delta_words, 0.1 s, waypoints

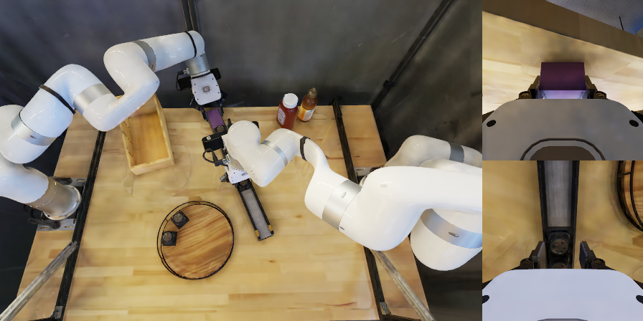R -2 808 317, -2 100 1, -93 -1 -37, 48. L -113 862 607, 25 74 -62, 93 0 37, 54. Camera 890, -1 90 43, 100 1 0

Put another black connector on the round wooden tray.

R right 5 down 20 away 1 tipright 1 open 1 L right 0 tipaway 0 close 42
